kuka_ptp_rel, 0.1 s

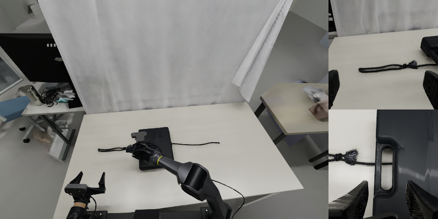R joints 57 119 -97 -27 54 63, 341 71 139, 51 8 -86, 12 -99 -3, 45. L joints -3 0 -1 5 20 -1, 179 296 184, 97 -2 -25, -3 -100 -7, 100. Camera -62 -34 939, 65 -3 -76, -3 -100 1

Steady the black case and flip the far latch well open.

R: PTP_REL {A1 0.23, A2 0.75, A3 -0.56, A4 0.07, A5 0.06, A6 0.52}
R: GRIP(44.6)
